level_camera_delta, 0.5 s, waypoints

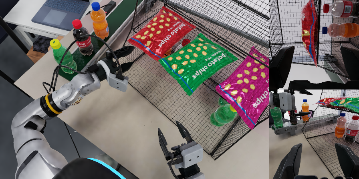R 99 504 125, -37 0 93, 93 1 37, 53. L -12 460 341, 80 11 59, -8 99 -8, 68. Camera 684, 0 90 44, 100 0 0

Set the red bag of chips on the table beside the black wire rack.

R500500500500500500501 L497492505501498498499
